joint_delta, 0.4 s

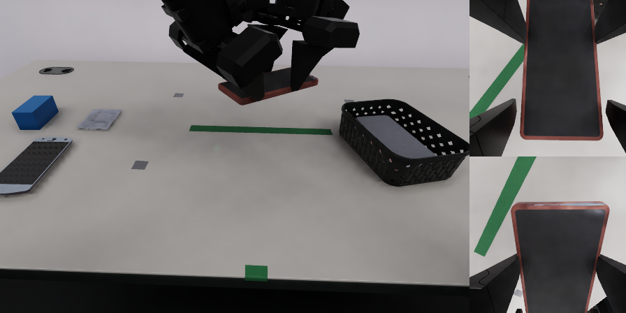R joints 35 127 106 -70 -9 94, 326 -51 145, -8 12 -99, -85 -53 1, 68. L joints -47 98 64 -21 5 11, 288 9 147, 29 -44 -85, -85 -53 -1, 78. Camera -100 10 302, 81 1 -59, 2 -100 1

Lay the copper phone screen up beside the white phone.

R500500500500500500489 L501507498512503499478
